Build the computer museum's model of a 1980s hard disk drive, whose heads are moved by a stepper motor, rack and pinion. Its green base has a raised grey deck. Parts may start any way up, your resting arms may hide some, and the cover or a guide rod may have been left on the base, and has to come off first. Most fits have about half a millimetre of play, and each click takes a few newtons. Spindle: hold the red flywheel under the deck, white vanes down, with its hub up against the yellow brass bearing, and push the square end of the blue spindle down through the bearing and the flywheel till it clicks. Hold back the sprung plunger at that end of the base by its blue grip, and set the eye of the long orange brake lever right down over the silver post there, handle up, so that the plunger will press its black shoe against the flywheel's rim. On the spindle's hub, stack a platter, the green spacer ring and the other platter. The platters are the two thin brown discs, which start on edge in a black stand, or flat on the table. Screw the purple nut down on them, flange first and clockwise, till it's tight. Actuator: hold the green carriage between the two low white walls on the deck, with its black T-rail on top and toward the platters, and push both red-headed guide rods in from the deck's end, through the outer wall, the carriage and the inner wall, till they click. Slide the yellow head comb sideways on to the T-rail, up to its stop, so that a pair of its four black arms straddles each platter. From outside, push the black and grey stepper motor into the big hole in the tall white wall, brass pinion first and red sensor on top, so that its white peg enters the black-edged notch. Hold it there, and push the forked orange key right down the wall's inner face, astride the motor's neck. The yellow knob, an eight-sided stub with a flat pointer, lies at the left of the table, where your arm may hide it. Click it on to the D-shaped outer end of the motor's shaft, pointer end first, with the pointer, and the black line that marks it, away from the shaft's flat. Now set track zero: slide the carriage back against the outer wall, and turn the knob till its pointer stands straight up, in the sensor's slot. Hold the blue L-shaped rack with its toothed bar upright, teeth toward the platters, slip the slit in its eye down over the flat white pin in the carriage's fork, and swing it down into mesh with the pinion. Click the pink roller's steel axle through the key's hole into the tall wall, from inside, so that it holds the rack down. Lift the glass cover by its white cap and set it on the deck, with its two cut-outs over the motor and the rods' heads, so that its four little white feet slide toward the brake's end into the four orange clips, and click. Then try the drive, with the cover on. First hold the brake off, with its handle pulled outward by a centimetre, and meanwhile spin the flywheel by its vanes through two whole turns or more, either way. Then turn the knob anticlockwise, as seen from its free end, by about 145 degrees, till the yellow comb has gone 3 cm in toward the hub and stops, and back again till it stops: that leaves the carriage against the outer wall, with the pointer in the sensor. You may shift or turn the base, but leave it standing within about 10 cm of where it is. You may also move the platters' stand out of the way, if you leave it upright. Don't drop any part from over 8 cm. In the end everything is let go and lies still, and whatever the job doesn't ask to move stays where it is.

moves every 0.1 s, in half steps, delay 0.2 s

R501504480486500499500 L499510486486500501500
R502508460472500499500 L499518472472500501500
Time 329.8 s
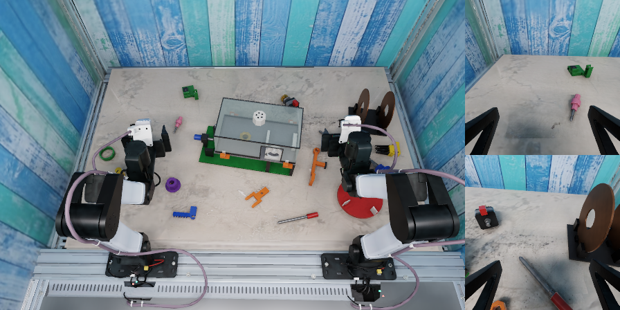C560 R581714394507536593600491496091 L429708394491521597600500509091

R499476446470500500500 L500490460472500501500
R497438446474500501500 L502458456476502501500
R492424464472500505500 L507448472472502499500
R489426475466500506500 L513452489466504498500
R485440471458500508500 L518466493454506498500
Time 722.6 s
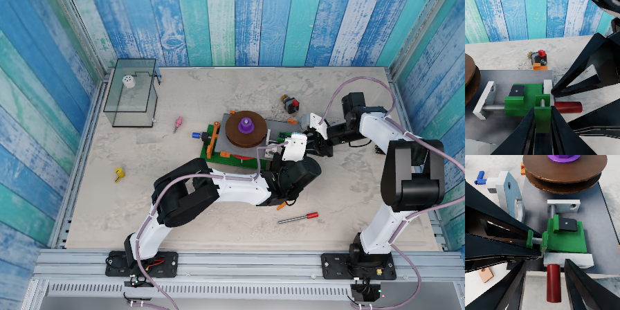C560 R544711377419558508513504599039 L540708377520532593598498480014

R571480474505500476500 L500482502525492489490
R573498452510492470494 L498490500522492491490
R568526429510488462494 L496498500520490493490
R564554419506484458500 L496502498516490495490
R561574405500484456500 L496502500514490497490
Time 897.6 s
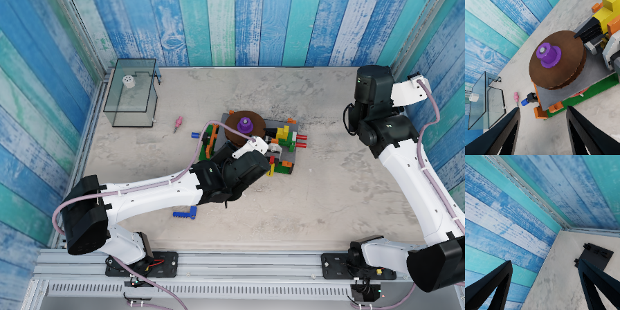C560 R593649386558526577546568443068 L495690364505552585570559460045

L412502449458494496500
L413502441456492494500
L417504440458492494500
L413502433458492494500
L412504425456490492500
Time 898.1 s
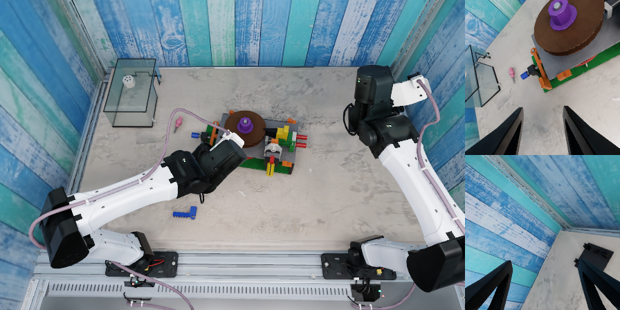C560 R593649386558526577546568443068 L480690359502569572575547453040

L418502426458490492500
L420502418458490492500
L420504412458488492500
L425504410458488492500
L425504404458486492500
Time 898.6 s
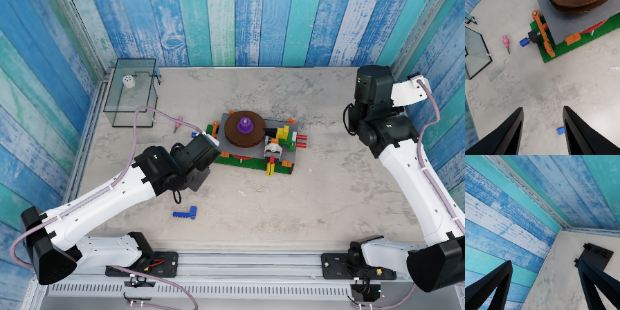C560 R593649386558526577546568443068 L466690350500582558581534453040

L427504400458486490500
L433504402460486492500
L443510405454482492500
L453516405450480491500
L485536435446478493500
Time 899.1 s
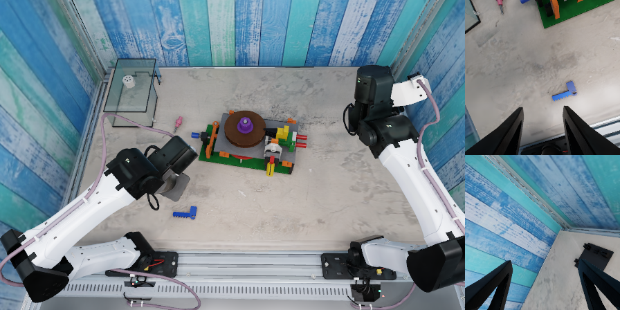C560 R593649386558526577546568443068 L455690339499591542588520458040

L514550463444478497500
L521542477454484498500
L531550490454484498500
L536550498460482492500
L534540500468484490500
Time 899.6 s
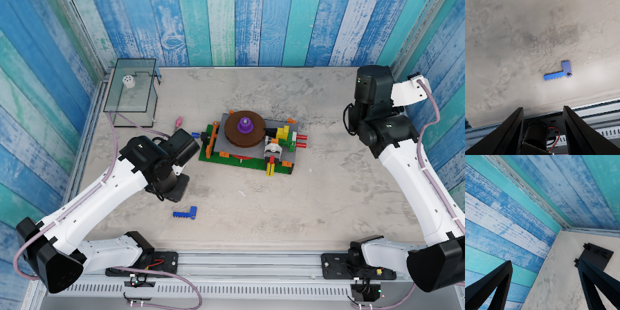C560 R593649386558526577546568443068 L454698335493598516594512468040

L538548504466482490500
L540552504465480488500
L532544502468482490500
L530550500470482490500
L528544495473482489500
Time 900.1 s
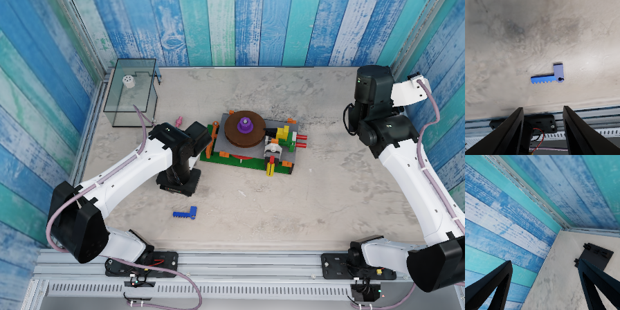C560 R593649386558526577546568443068 L459710339491599495597508478040

L524546493472482491500
L521542489474484491500
L515534483480488491500
L509526476482492491500
L504522470484496493500
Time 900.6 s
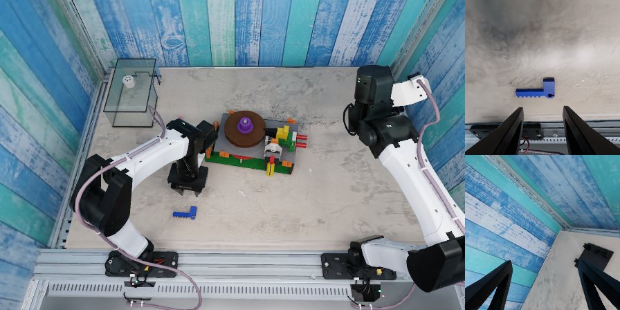C560 R593649386558526577546568443068 L463720343493598483599504487040

L498524464482496495500
L496522462482496497500
L496520464482498497500
L496520464482498497500
L496518464482498497500
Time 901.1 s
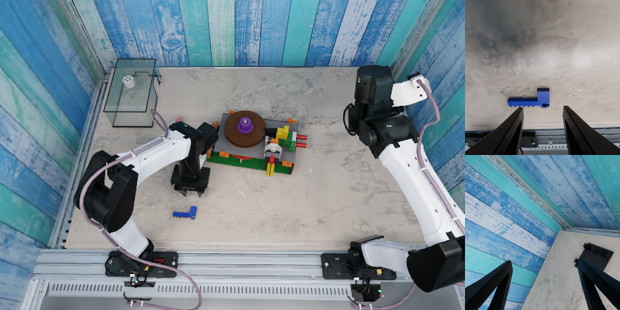C560 R593649386558526577546568443068 L465724343496598482599502490040

L494514462482498497500
L494508464484498497500
L494504464484498497500
L492502464482498499500
L492502462482498499500
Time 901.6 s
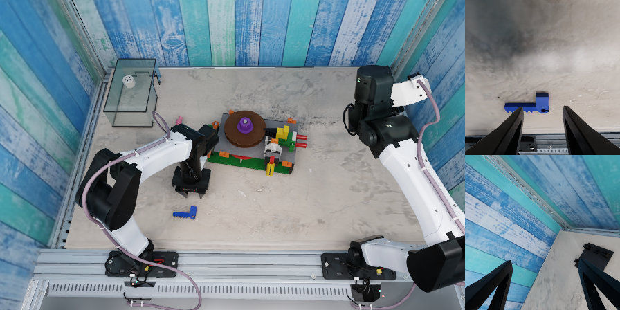C560 R593649386558526577546568443068 L465727343496598482599502490040

L492502462482498499500
L492500466484500499500
L491498472488500501500
L491496480490500501500
L493496484494500502500
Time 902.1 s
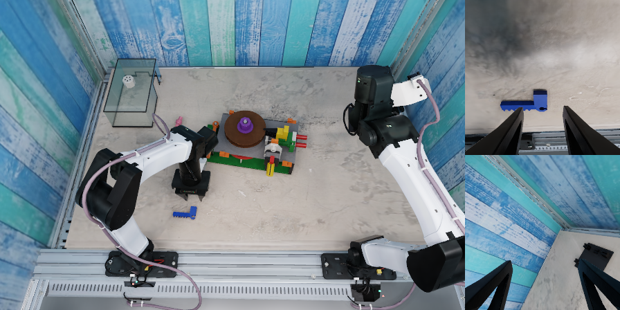C560 R593649386558526577546568443068 L465727341498598479600500491040

L495496490
L496496496
L498496500
hold
L502496502
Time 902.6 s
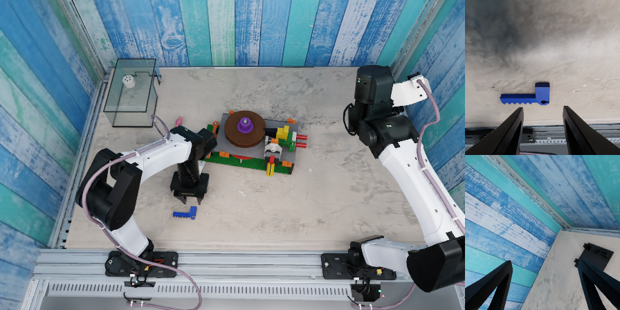C560 R593649386558526577546568443068 L464727339497597474600501492040

L502496502
L502496504
L502496502
L502498502
L502498502
L500498502
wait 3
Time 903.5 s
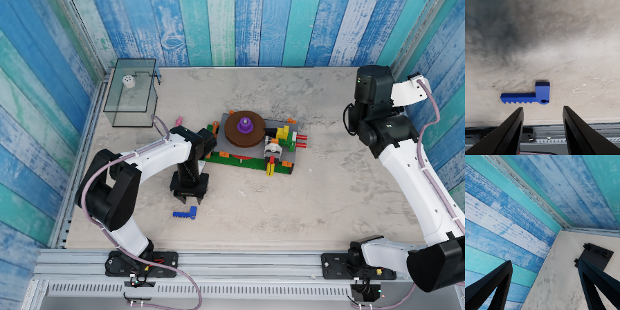C560 R593649386558526577546568443068 L464727339498597475600500492040

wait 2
L504518504502500498500
L508532504506500496500
L512542509508500496500
L515532517510500495500
L515528519510498495500
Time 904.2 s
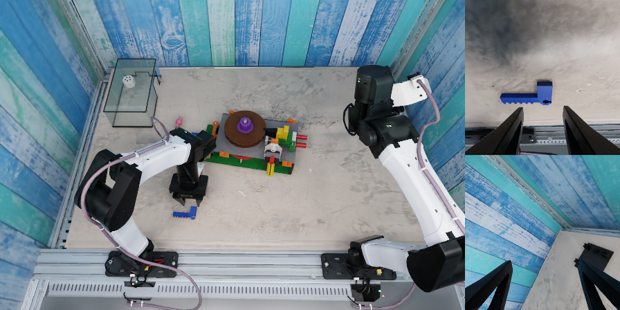C560 R593649386558526577546568443068 L463729337497596474600501492040

L513530515506500496500
L510530509
L510530507
L508528506
L506528502500500500500
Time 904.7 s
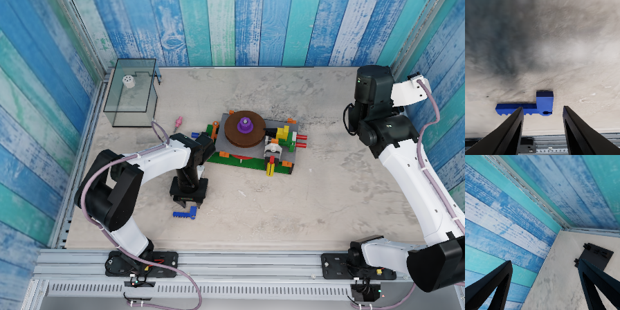C560 R593649386558526577546568443068 L463732337498597476600500492040

L506526500498500502500
L504524500
L506522500
L506520502
L508518504
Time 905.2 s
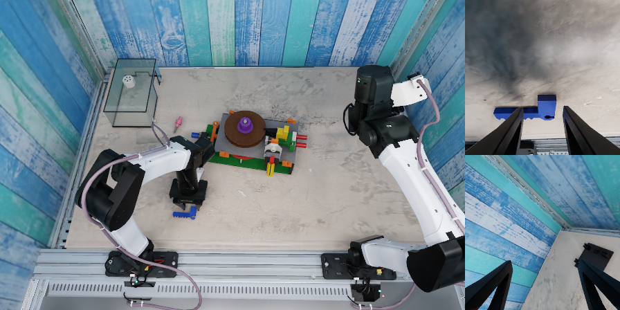C560 R593649386558526577546568443068 L463734336498597475600500492040

L508518504
L508518504
L508516504
L506508504
L504504504
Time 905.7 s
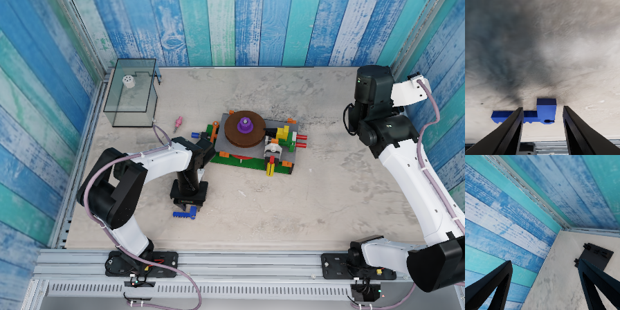C560 R593649386558526577546568443068 L463736336497597475600500491040

hold
hold
hold
hold
L500498500500500500476
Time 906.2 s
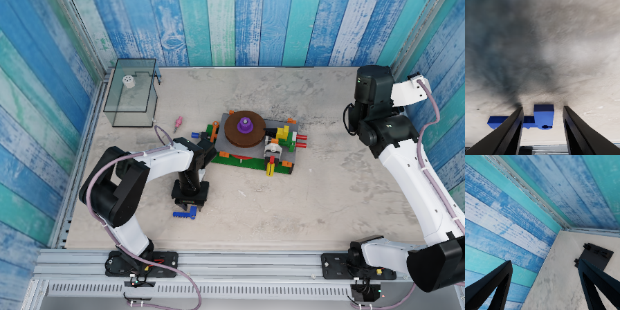C560 R593649386558526577546568443068 L464737337498597475600500491040

L500498500500500500476
L500498500500500500487
hold
hold
hold
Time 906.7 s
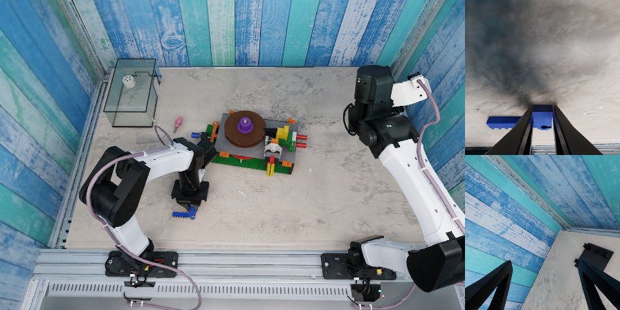C560 R593649386558526577546568443068 L464737337498597475600500492019

L500498500500500500481
hold
L500498500500500500482
L500498500500500500482
L500498500500500500482
L500484500
L500470500
L500444500
L500418502502504500490
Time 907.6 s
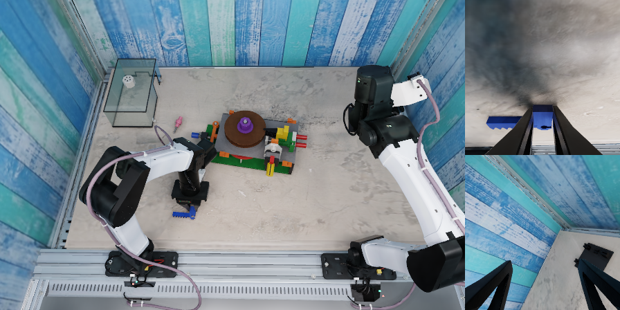C560 R593649386558526577546568443068 L464737337498597475600500492019

L492396500512516499490
L484384495522530499490
L471388486526540501490
L465396486530546504490
L457406488532548506490
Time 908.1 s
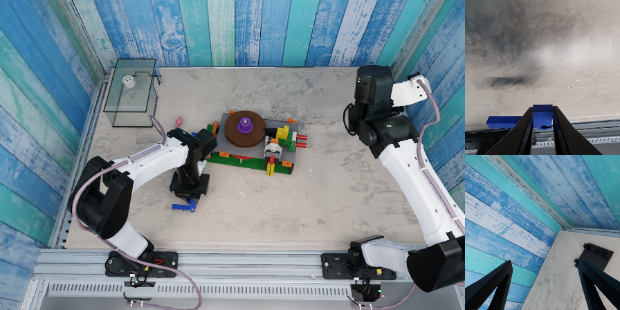C560 R593649386558526577546568443068 L465723338500598482599498486019

L454408490534550508490
L450408489536550510490
L450408489538550510490
L454416498539550512490
L460422506539548512490
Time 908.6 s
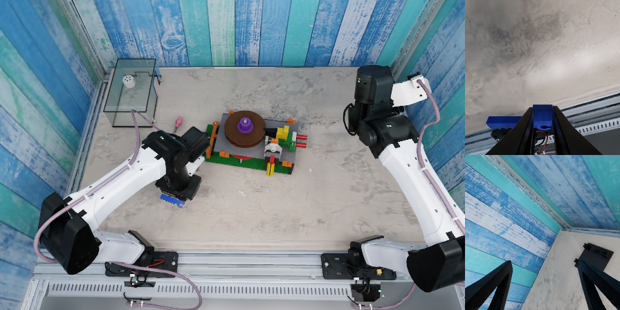C560 R593649386558526577546568443068 L460706335499600503592502460019

L486436535541546512490
L511448561541544512490
L519462563535534512490
L534466576536532510490
L550464589540532506490
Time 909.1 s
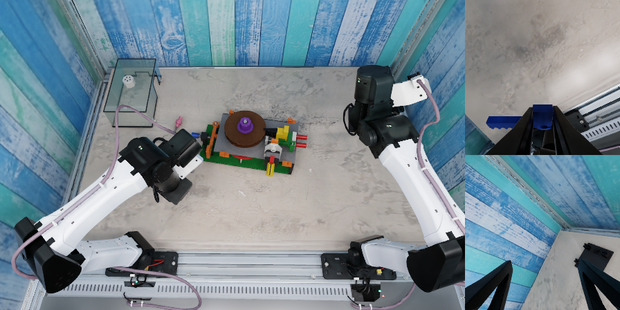C560 R593649386558526577546568443068 L457695336497598522578516439019

L555462591542530502490
L563456595544530500490
L569452598546530500490
L567452594546528500490
L571448594548526502490
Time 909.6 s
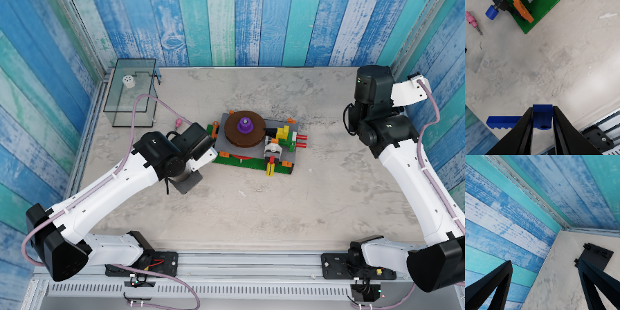C560 R593649386558526577546568443068 L464693346497594535564529429019

L573444594550526503490
L573442592548524502490
L577440592550524503490
L579436592550524503490
L580434588550522503490
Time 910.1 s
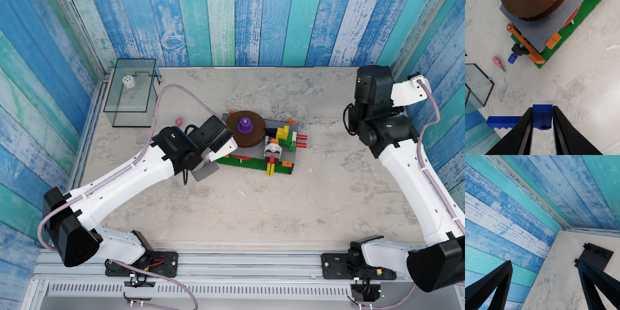C560 R593649386558526577546568443068 L475690358500586551550544425019

L582430586552520503490
L584428584554518503490
L582426580552518501490
L584424578552516501490
L588418577554514503490
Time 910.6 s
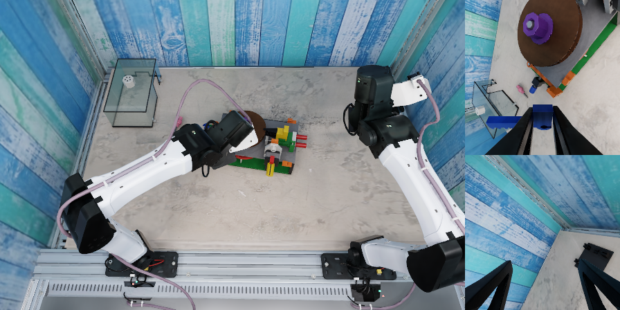C560 R593649386558526577546568443068 L489687368504576565535560428019

L587418571554512501490
L589416567556510503490
L587416563556508503490
L585412558554506501490
L587412553556504501490
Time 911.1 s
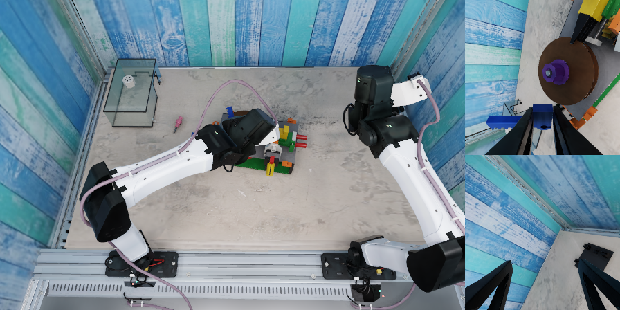C560 R593649386558526577546568443068 L503682377508561579521576439019

L590410549556500501490
L586412542554498501490
L586416532554496501490
L583420526556492501490
L577422520554490499490
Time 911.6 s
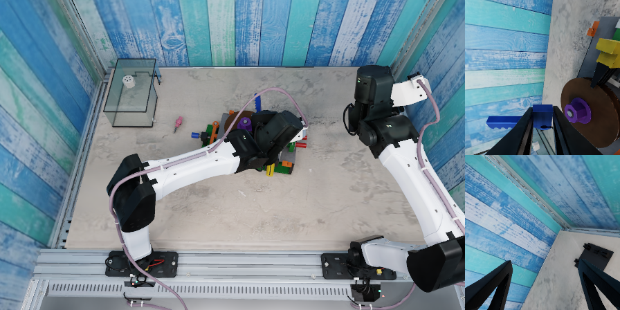C560 R593649386558526577546568443068 L521677383510543590509590456019

L573446512550486497490
L566466505546482496490
L554476501542482494490
L542492492536480492490
L533500486535478488490
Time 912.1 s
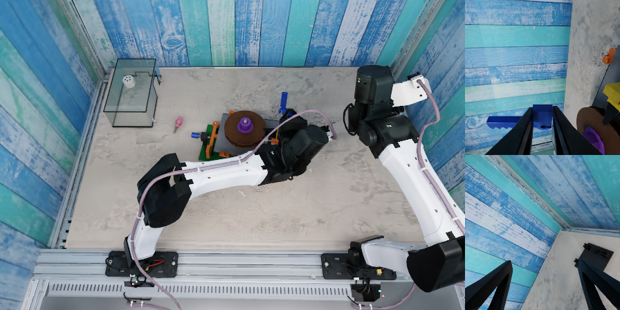C560 R593649386558526577546568443068 L537678383508522597499598478019

L525506483531478488490
L517524479527478487490
L507532476523478489490
L497522480519480487490
L489522485513482487490
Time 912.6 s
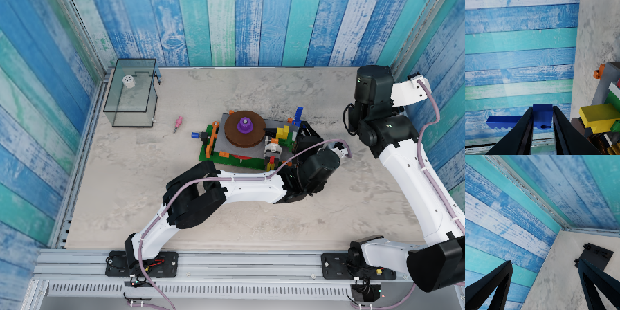C560 R593649386558526577546568443068 L546687379502508600495600493019

L487520489511484487490
L484522493509486486490
L486526495507488490490
L488528495505490490490
L488522495505492490490
